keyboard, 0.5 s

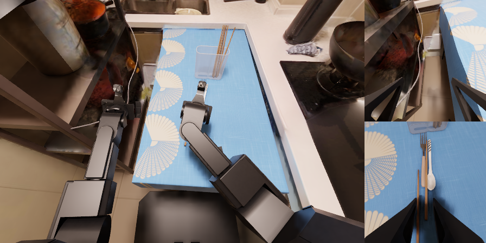R 60 491 331, 15 80 58, 97 1 -25, 33. L -248 513 391, -9 52 85, 99 14 2, 99. Base. Camera 540, 0 86 50, 100 0 0

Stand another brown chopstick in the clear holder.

R> d3 f24 s3 k1
